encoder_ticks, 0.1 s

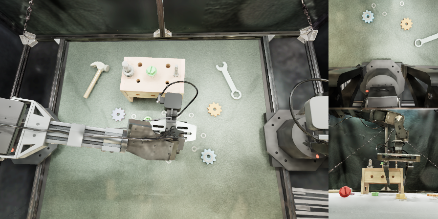R joints 2 -51 35 -2 96 4, 2 -336 258, 1 20 -98, 100 0 1, 58. L joints -6 37 -16 24 74 -99, 35 -33 49, 38 1 -93, 4 100 3, 49. Camera -58 -45 645, 25 5 -97, 2 -100 -5
2074,1464,2442,2025,3138,2097,58,1982,2467,1869,2322,2895,923,49

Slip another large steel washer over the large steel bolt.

2074,1464,2442,2025,3138,2097,57,1967,2513,1829,2315,2897,910,49
